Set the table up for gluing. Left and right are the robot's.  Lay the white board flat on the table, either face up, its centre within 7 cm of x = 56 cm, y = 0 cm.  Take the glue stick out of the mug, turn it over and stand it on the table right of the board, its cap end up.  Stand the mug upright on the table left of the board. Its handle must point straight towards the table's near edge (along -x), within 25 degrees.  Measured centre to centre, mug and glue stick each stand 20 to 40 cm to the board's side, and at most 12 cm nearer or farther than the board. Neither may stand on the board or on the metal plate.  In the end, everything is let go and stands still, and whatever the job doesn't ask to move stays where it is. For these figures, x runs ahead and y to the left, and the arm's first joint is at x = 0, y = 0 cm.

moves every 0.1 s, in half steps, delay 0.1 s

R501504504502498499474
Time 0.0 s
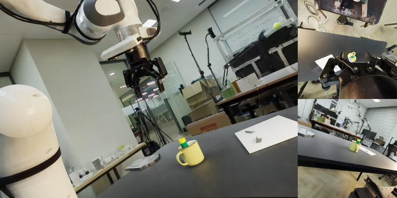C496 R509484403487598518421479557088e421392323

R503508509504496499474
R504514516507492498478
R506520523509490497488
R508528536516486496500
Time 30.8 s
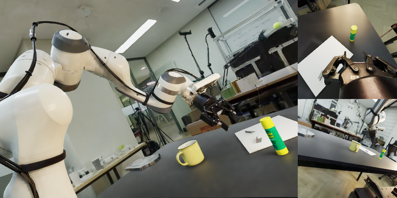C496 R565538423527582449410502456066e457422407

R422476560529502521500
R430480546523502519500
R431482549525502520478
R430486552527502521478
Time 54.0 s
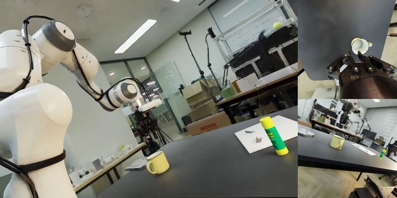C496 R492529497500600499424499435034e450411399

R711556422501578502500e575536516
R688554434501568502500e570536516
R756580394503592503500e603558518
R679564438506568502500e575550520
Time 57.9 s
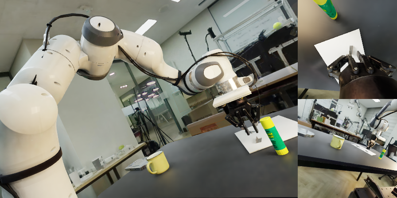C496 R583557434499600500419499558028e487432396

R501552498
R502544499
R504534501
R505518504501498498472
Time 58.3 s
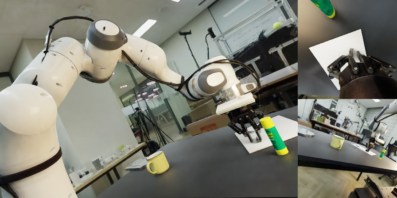C496 R583564433499600500419499559028e488435397

R505512504501498498472
R501514502500498500476
R499514502498498499486
R501514498
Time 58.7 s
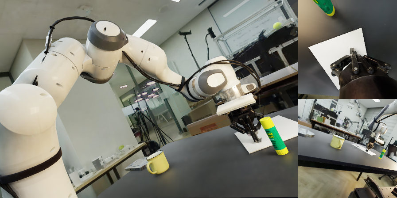C496 R583563434500600500419500558002e488435397

R501514498
R501514498
R501514498
R501514498
R501514498
R501514498
R501514498
R501506498
R501500498
R501484498
R501470498
R501464498
R499458498
R496462493
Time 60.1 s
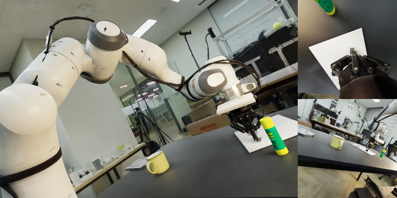C496 R584563434501600501419500558002e488435397

R492464491
R490468491
R488470490
R488470490
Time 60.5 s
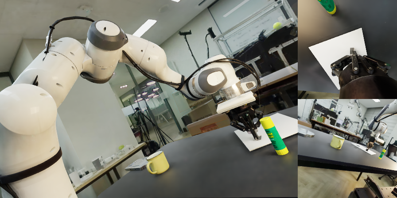C496 R585562435501600501419500558002e488435397

R488470490
R488470490
R488470490
R486474490
R486480492
R488490492
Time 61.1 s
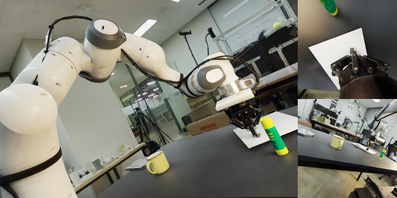C496 R585558435501600500418500557002e488434397

R488498490
R488502490
R490504491
R490502491
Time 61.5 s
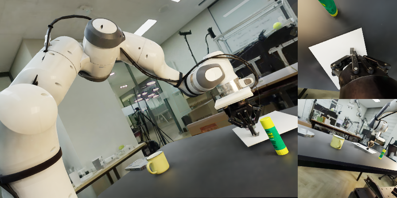C496 R584558434500600500418500557002e487433396

R490502493
R492502493
R492500493
R492500493
R492500493
R492500493
R492500493
R492500493
R493500496
R497500497
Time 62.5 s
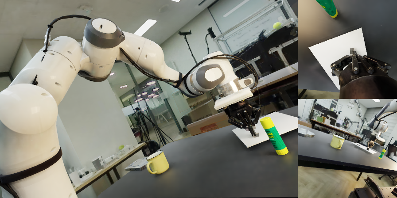C496 R583558434500600500418500557002e487433396

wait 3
R496500499500498500498
R490500497500496500498
R482498497500490500498
R476498497502484501498
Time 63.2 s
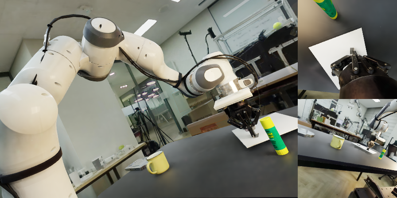C496 R582558433499600499417500556002e486431396

R464498496502474499498
R456498493502468499498
R442498491503460497498
R431498492505452497498
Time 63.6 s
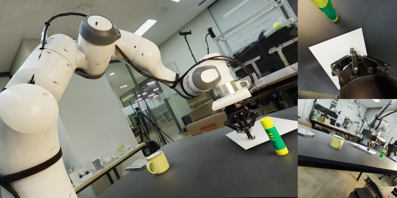C496 R576558431498600498411500545002e484428396

R424496490505448497498
R418494488505444497498
R418492488505444497498
R416492488505444497498
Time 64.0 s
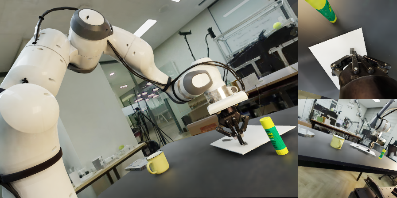C496 R564559429498600497402499520002e480421393

R419490486505442497498
R420490487506442495498
R424490488506444495498
R426488489507446496498
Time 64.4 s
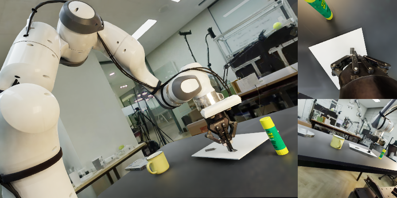C496 R551559427498600497400498491002e476414389

R434490491506450495498
R442490491506454495498
R458498494506462495498
R468504497506470495498
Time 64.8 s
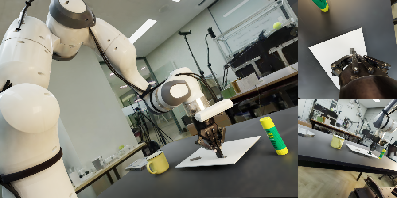C496 R540559424498600497405497468002e472410386

R483516501506478495498
R494526505506484495498
R506528508506490495498
R516528509506494495498
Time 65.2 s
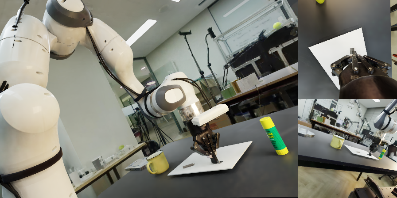C496 R535561423498600497409497460002e471409386

R522522511506498495538
R524518511506498495538
R524516511506498495534
R523514513506500495525
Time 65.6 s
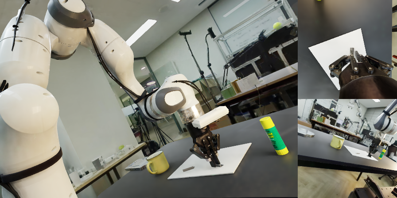C496 R535563423498600497409497458024e472409386

R523514513506500495515
R521512513506500495506
R521512513506500495500
R521512513506500495500
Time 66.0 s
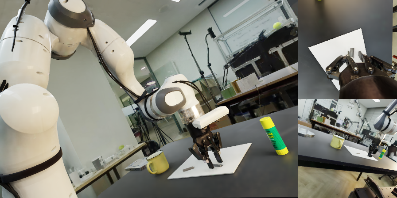C496 R535563423498600497409497458040e472409386

R521512513506500495500
R521512513506500495500
R518512509
R514510508
R512506510
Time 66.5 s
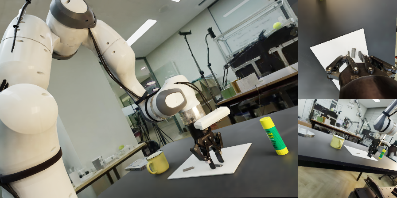C496 R537564423500600499409500458040e473410386

R508496509
R507490506
R503470505
R501450502
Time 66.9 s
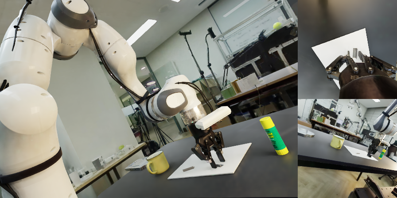C496 R538564424501600500409501458040e473410386

R498418499499500502540
R495390496497500503540
R490370493497500503540
R483362493497502503535
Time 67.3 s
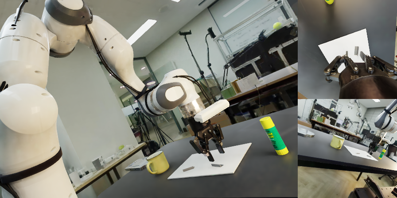C496 R541554426501600501410502457062e470406382

R478376489497502503526
R473394484494502505516
R470424481494504505507
R471446479494504505500
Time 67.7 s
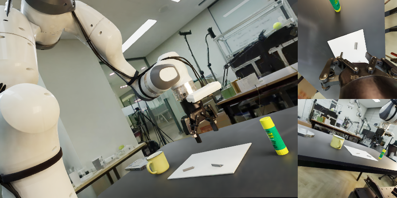C496 R541538427501600503410502457088e465400375

R473466479493504502500
R473480479493502502500
R475484480493502502500
R477486481493502502500
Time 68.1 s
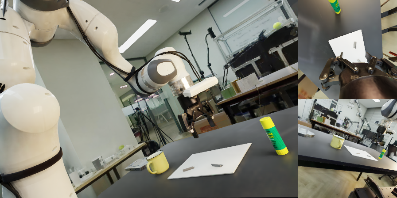C496 R541536427501600502410502457088e463398373

R478484481495504503500
R478484481495504503500
R478484481495504503500
R478484483495504503500
R478484483495504503500
R480484484495504503500
R480484484495504503500
R480484484495502503500
R480484484495502503500
R478484483495502503500
R480484484495502503500
R480484484495502503500
R480484484495502503500
R480484484495502503500
R480484484495502503500
R481484486
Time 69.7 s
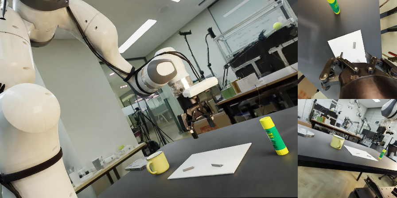C496 R540536426501600501410501457088e462398373

R484486491
R489492495
R495498496
hold
